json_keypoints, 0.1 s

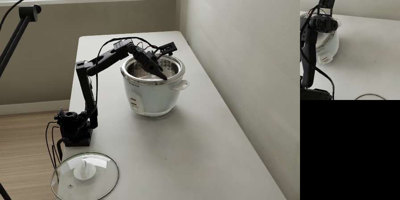R 265 61 201, 66 11 -75, 17 -98 1, 45. Camera 206 -766 661, 2 83 -56, 100 -2 0
{"arm": {"points": [186.2, 47.2, 290.4, 259.3, 92.7, 200.6, 270.6, 28.7, 201.0]}}

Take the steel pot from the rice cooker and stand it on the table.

{"arm": {"points": [185.3, 48.1, 290.1, 258.4, 94.1, 200.6, 270.0, 29.1, 201.0]}}
